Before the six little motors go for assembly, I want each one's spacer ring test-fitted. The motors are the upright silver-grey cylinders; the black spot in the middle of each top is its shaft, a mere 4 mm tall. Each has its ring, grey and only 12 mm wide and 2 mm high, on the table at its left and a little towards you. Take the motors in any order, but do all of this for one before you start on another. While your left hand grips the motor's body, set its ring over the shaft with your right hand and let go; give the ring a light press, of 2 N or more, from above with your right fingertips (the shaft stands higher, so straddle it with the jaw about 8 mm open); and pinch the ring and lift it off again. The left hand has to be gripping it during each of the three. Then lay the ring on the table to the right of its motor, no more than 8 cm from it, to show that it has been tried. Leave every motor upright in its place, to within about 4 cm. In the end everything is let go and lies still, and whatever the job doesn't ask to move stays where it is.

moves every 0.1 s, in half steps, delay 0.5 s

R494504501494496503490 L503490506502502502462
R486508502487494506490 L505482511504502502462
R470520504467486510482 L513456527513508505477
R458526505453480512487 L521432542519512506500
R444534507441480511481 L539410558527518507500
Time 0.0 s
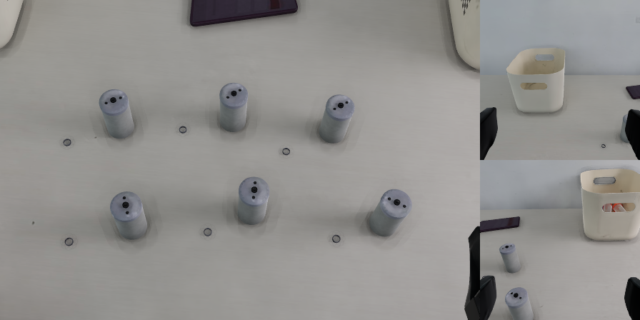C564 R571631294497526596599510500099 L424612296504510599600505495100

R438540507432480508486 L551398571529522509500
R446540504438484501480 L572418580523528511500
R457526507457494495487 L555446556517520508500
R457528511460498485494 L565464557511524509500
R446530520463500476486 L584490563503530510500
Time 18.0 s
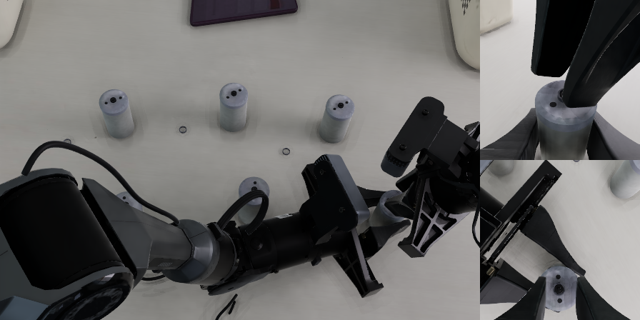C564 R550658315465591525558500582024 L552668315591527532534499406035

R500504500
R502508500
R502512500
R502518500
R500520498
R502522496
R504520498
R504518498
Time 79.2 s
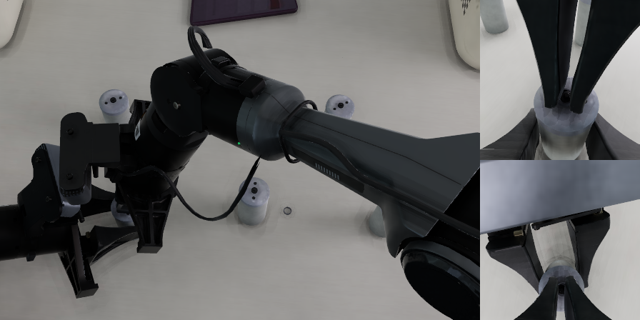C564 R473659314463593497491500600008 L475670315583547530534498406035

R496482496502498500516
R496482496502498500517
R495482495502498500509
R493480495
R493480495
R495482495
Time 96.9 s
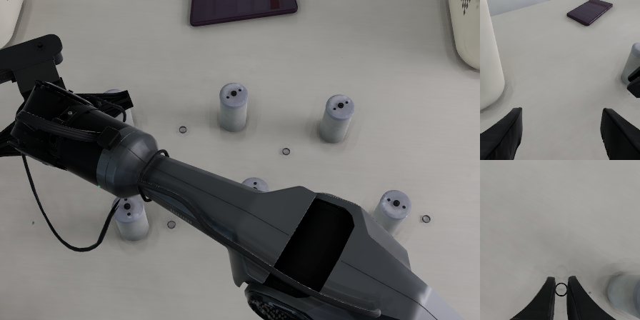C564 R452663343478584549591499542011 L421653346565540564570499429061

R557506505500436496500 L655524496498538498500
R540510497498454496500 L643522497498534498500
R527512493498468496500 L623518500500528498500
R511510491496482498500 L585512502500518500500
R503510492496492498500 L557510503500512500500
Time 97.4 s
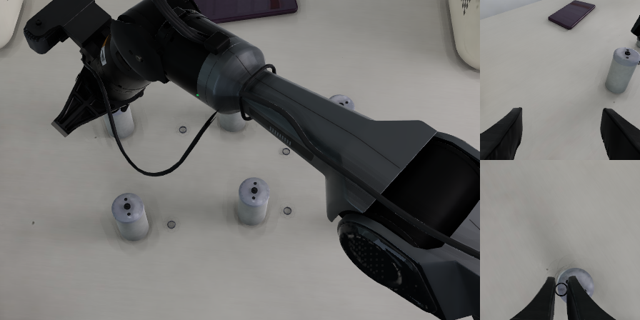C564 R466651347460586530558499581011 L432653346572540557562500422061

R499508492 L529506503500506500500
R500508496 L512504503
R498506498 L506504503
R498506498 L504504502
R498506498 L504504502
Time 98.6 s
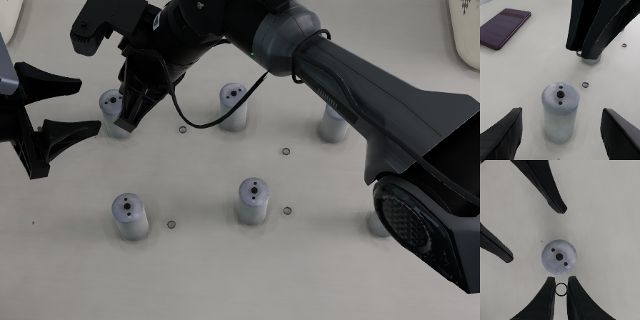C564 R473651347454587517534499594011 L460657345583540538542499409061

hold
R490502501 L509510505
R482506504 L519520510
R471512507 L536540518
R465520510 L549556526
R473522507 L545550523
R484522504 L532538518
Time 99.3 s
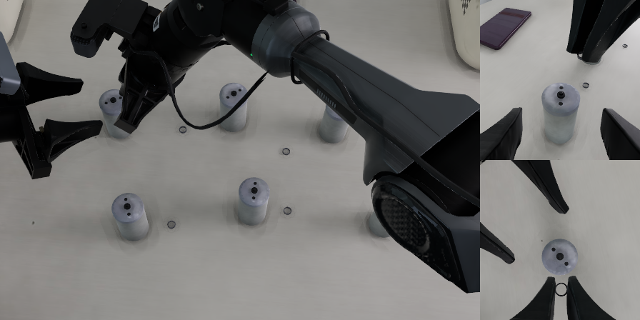C564 R473652347455588517534500594011 L460658346583540538542498409061

R496516502 L515518510
R500512502 L505506507
R502508504 L498500502
R502506504 L496496498504500500500
R502504504 L496500498504500500464
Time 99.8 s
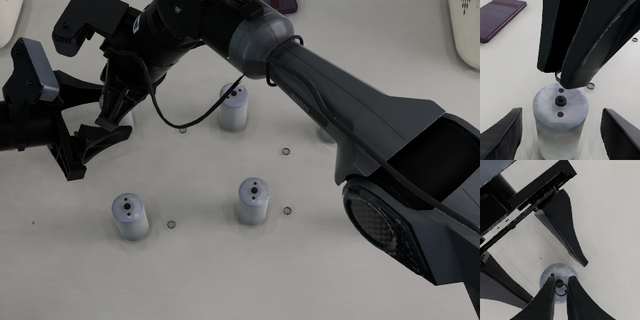C564 R467655349454587516534501594011 L468667349583541537542497409061

R500504502 L496502498502500500464
R500504502 L496502496500500500478
R502504504 L496502496500500498492
R502504504 L496502496500500498492
R502504504 L496502496500500498492
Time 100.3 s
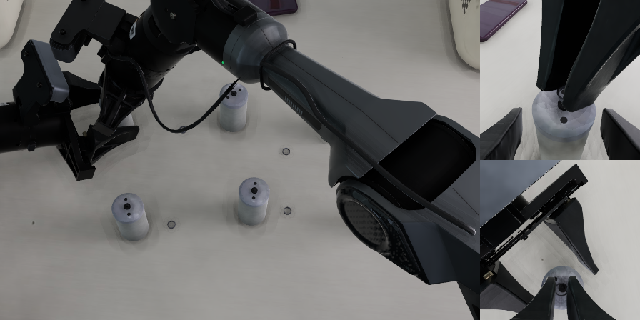C564 R467657349454587515534501594011 L469668350583540538542499409054

L498502496
L497502494
L500502496
L500502496
L500500496
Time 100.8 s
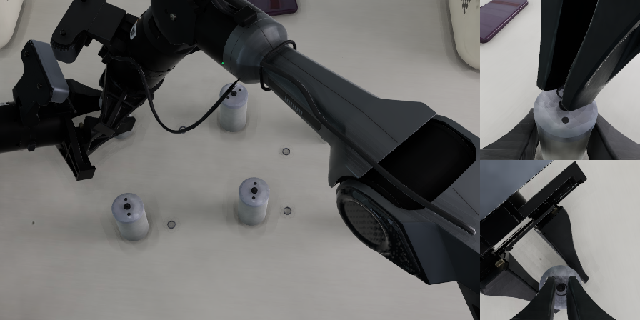C564 R467657349454588516534500594011 L469668350583540539542499409035

L500502496
hold
hold
hold
R498502498
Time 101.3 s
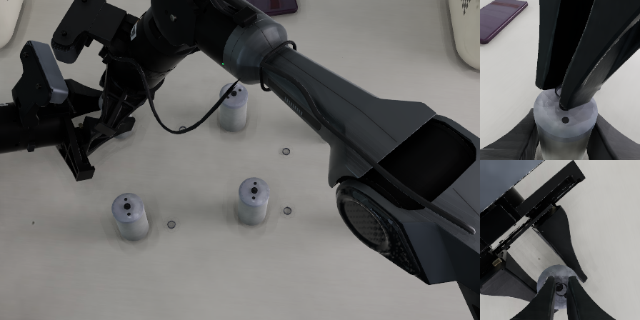C564 R467657349455588517534500594011 L469668350583539539542500409035

R496504496
R498506496
R498506498
R498504498
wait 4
R498502498
hold
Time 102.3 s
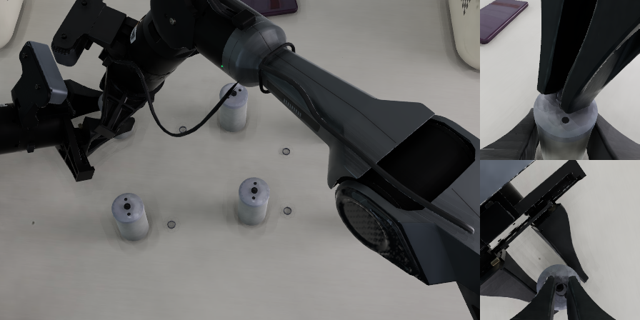C564 R467658349455588517534500594011 L469668350583539539542500409035

hold
hold
hold
R500500500500500500508
R500500500500500500508
R500500500500500500505
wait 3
R502494502
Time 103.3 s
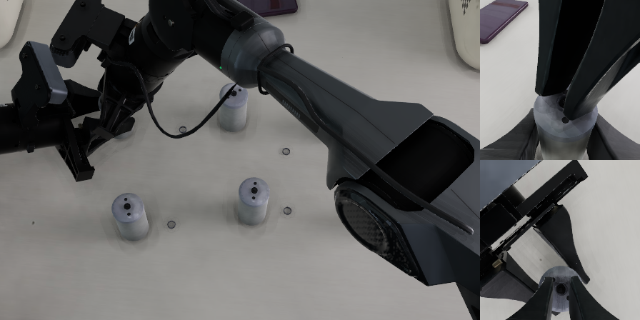C564 R467658349455588517534500594017 L469668350583539539542499409035

R504486504
R502484502
R502482500
R502488500
R502494498
R500498500500498500489
R500504500500498500489
R502510500500500500495
R502516500
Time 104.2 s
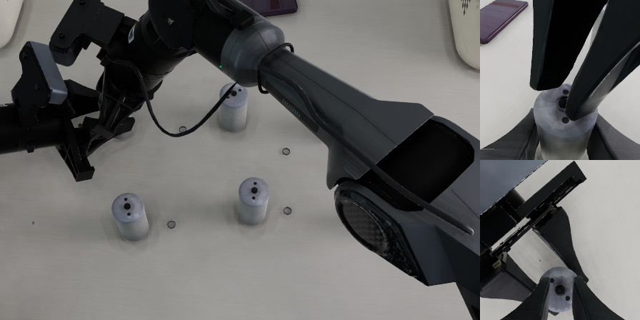C564 R467658349455587517534499594019 L469668350583539539542499409035

R504516500
R504516500
R504516500
R504516500
R504516500
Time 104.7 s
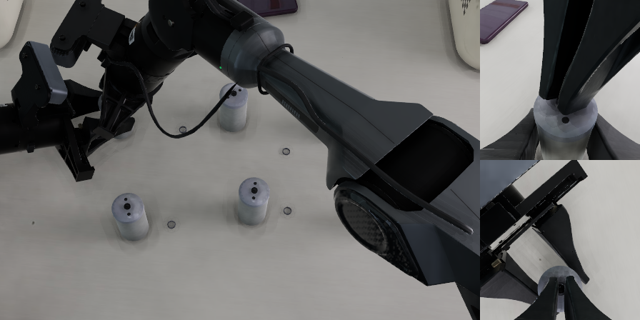C564 R467658349455588517534499594008 L469668350583539539542499409035

R504516500
R504516500
R504514500
R504514500
R504514500
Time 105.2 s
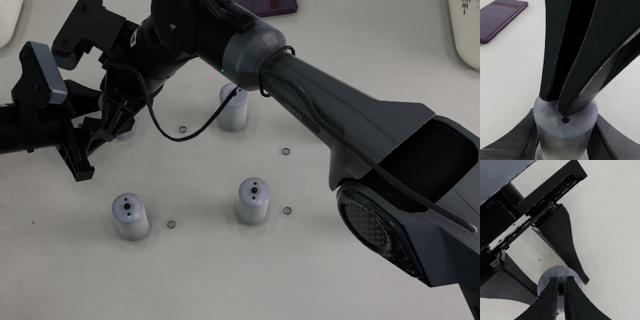C564 R467659349454587518534499594008 L469668350583539539542499409035

R504514500
R504514500
R504514500
R504514500
R504514500
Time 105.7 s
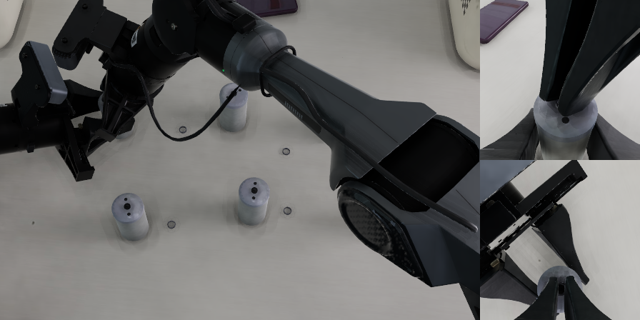C564 R467659349454587518534499594008 L469668350583539539542499409035

R500492498
R494472497
R496474496
R498476496
R498478498
R498482496
R496482496
R496482498
R496484498502498502517
R496484498502498502517
R498484498502498500508
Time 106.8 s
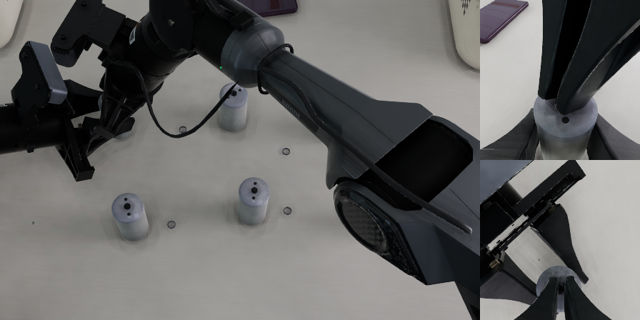C564 R467659349455588517534500594008 L469668350583539539542499409035

R496482498
R496480498
R496482498
R498486498
R500488498
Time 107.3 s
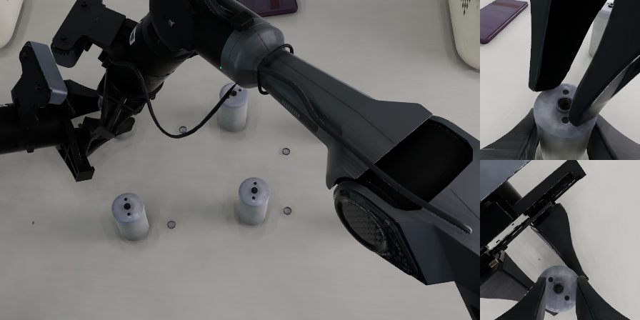C564 R467659349455588517534500594024 L469668350583539539542500409035

R500490498
R500492500
R500492500
R500492500
R500494500
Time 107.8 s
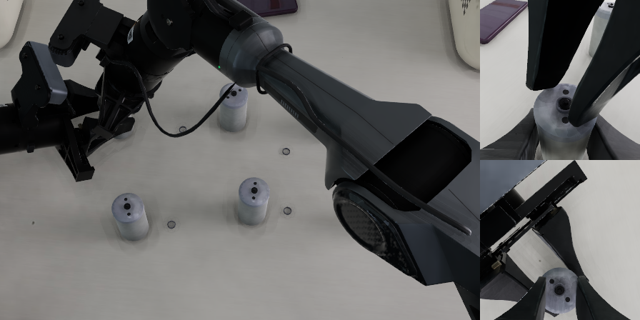C564 R466658349455588517534499594024 L469668350583539539542500409035

hold
hold
hold
R500506500
R498510500
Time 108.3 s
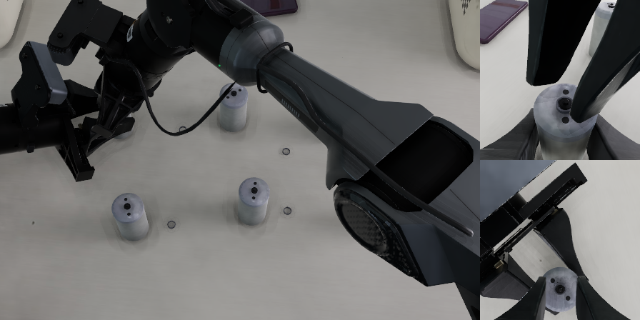C564 R466657349455588517533499594024 L469668350583539539542500409035

R500514500
R498520500
R500522502
R498522502
R498520502
R498518502
R498516502
R498516502
R498516500
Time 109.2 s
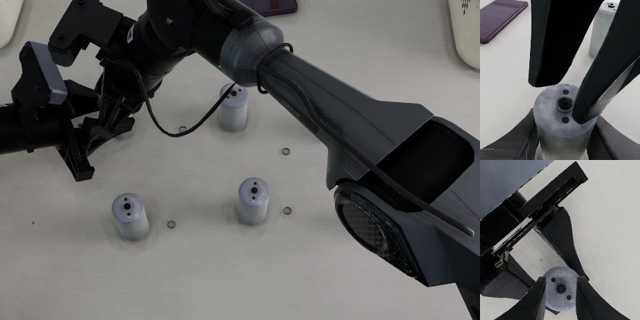C564 R467657349455588517534499594024 L469668350583539539542500409035

R500514500
R500512500
R498506500
R500506500498500500485
R500506498498500500485
